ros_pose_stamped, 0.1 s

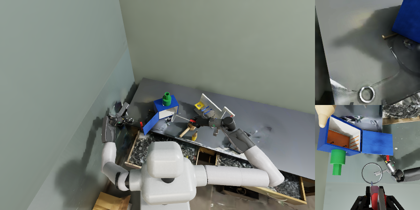R 378 -210 310, 42 75 -51, -87 49 0, 18. L 563 280 57, 42 -36 -83, -65 -76 0, 58. Camera -161 42 1340, 56 -2 -83, -6 -100 -2
right_pose: {position: {x: 0.3783, y: -0.2103, z: 0.3096}, orientation: {x: -0.439, y: 0.750, z: 0.248, w: 0.429}}
right_gripper: {position: 0.0180}
left_pose: {position: {x: 0.5625, y: 0.2799, z: 0.0571}, orientation: {x: 0.899, y: -0.329, z: 0.272, w: 0.100}}
left_gripper: {position: 0.0579}

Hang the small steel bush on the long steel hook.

right_pose: {position: {x: 0.3782, y: -0.2104, z: 0.3096}, orientation: {x: -0.440, y: 0.749, z: 0.249, w: 0.429}}
right_gripper: {position: 0.0000}
left_pose: {position: {x: 0.5633, y: 0.2797, z: 0.0567}, orientation: {x: 0.898, y: -0.329, z: 0.272, w: 0.101}}
left_gripper: {position: 0.0576}
